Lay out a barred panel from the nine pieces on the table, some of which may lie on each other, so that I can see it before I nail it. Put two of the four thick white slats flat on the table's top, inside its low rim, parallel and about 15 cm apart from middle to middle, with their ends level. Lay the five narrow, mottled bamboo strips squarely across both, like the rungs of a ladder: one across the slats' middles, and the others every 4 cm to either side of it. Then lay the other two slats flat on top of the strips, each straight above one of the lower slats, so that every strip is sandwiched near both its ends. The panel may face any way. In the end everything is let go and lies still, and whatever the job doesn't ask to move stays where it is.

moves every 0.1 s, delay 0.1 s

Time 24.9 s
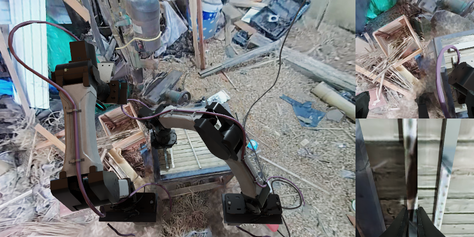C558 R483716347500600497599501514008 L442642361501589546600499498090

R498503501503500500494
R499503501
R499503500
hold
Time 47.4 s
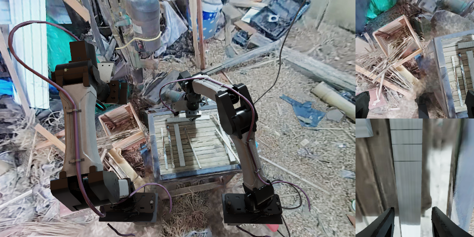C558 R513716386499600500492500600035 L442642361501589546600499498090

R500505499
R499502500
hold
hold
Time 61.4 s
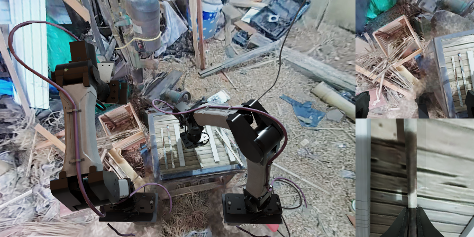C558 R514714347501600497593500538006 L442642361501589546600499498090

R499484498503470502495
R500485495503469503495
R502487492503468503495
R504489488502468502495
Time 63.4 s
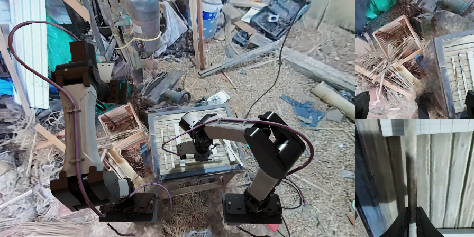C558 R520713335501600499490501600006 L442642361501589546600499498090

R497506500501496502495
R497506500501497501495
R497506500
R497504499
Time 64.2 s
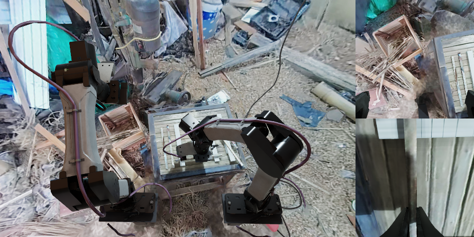C558 R520715335500600500488500599006 L442642361501589546600499498090

R499501498
hold
hold
hold
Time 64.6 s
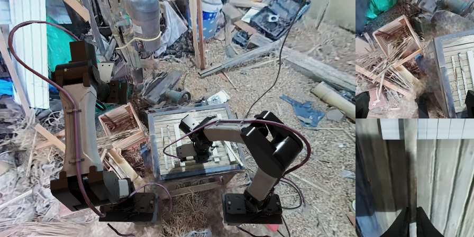C558 R520716334500600500486500599006 L442642361501589546600499498090

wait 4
R499499500500500501517
R499499500500500501517
R499499500500500501514
hold
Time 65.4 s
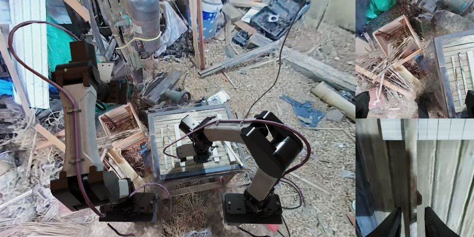C558 R520716335500600500486500599022 L442642361501589546600499498090

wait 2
R499496501
R499493500
R500487500
R500482500499501500500
R499479500499508500500
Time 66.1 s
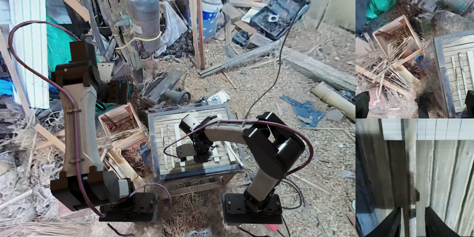C558 R520714334500600501486499599022 L442642361501589546600499498090

R498477502499514500500
R495481503499521500500
R492485504498526500500
R487491506498529499500
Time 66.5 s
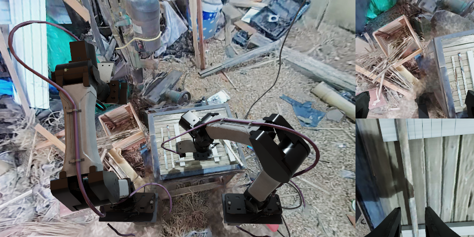C558 R519709335499600501497499600022 L442642361501589546600499498090

R483495508498530499500
R481500509497531499500
R482502510497531499500
R481502511497532499500
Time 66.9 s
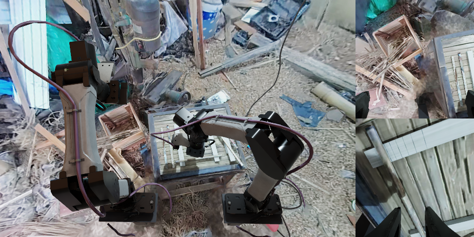C558 R514707338499600502523499597022 L442642361501589546600499498090

R480501511498532499500
R479502511498532499500
R479502510497532499500
R480502511497532499500
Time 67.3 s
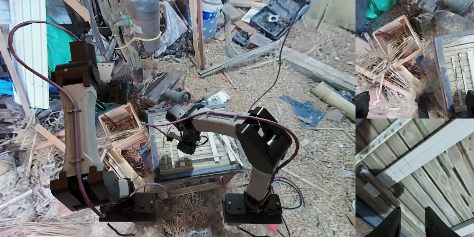C558 R508707341499600501546499589022 L442642361501589546600499498090

R480503511497532499500
R480503510498532499500
R480503510498532499500
R480503510498532499500
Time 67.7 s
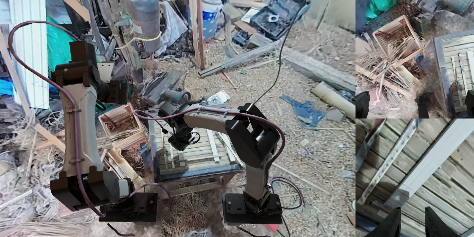C558 R501707345498600501571501570022 L442642361501589546600499498090

R481504511498531499500
R487504508498524498500
R489505506498521498500
R490505505498519498500
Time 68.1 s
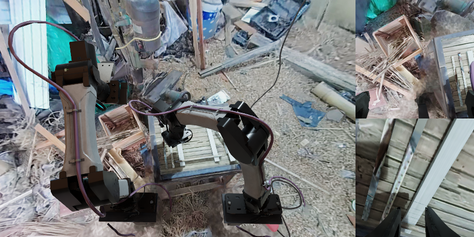C558 R495707348498600501586502550022 L442642361501589546600499498090

R489506507498518498500
R490506506498516498500
R492506505498516498500
R493506505499518498500
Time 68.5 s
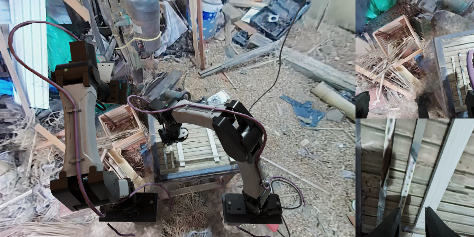C558 R492707349498600500593502537022 L442642361501589546600499498090

R492506505499519498500
R493506505499515498500
R495506504499514498500
R497506503499512498500
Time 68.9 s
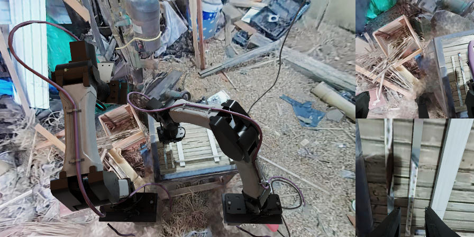C558 R490707350498600500597502523022 L442642361501589546600499498090

R498506503499510498500
R498506503499507498500
R498506503499504498500
R499506502500503498500
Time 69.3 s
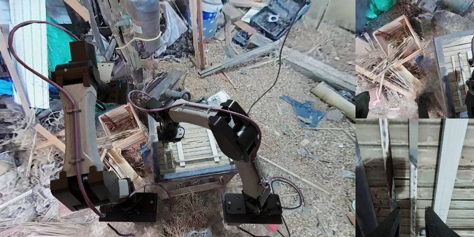C558 R490707350498600500599502516022 L442642361501589546600499498090

R499506502500502498500
R499505502
R499503502
hold
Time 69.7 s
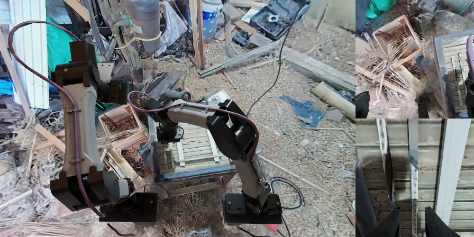C558 R490709350499600499599502514022 L442642361501589546600499498090

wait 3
R501503500
R501506500
R501512500
R501517500
R502519499
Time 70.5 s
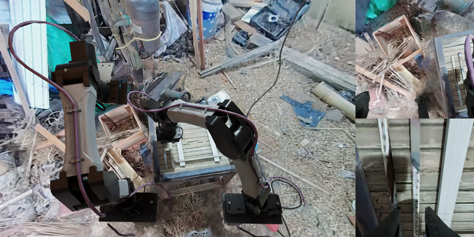C558 R489710350498600500599502514022 L442642361501589546600499498090

R503519498
R502515499
R502513499
R502514499
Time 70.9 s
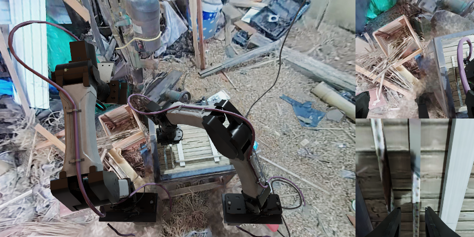C558 R489713350499600499599501514022 L442642361501589546600499498090

R503516498
R503515498
R503512498
R503509499
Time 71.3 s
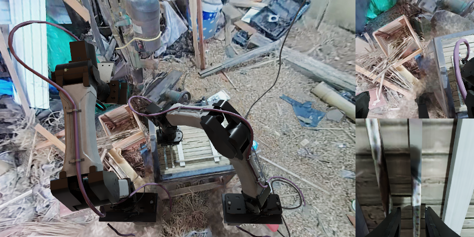C558 R489716350499600499599501514022 L442642361501589546600499498090

R503507499
R503507498
R504507498
R504507498
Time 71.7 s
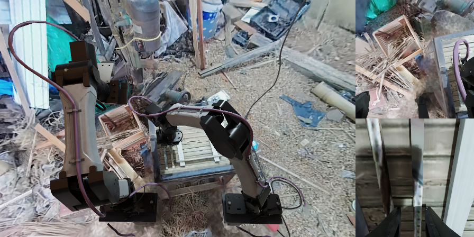C558 R489716351498600500599502514022 L442642361501589546600499498090

R503506498
R502504499
hold
hold
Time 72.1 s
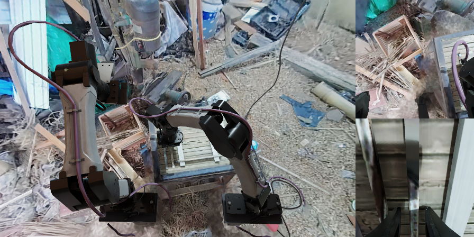C558 R489718350499600499599501514022 L442642361501589546600499498090

hold
hold
R500499500500500500478
R500499500500500500478
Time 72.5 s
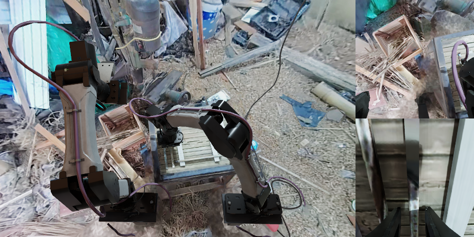C558 R489718350499600500599501514022 L442642361501589546600499498090

R500499500500500500493
R500499500500500500494
R500499500500500500494
R500499500500500500494
R498495500
R495492501
R494483501
R493475502
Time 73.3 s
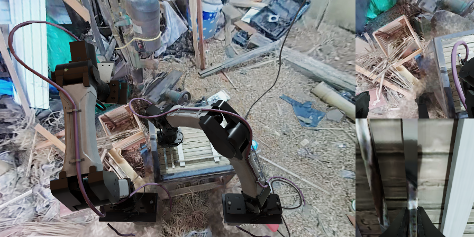C558 R489718350500600499599501514008 L442642361501589546600499498090

R495471502500498501494
R497469501500495500494
R500472500500488500494
R500473500501481501494
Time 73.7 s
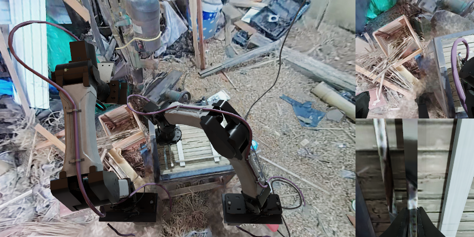C558 R488713350501600498599500516007 L442642361501589546600499498090

R506478499501475502494
R509479500502472502494
R515481499502471503494
R521484498502471502494
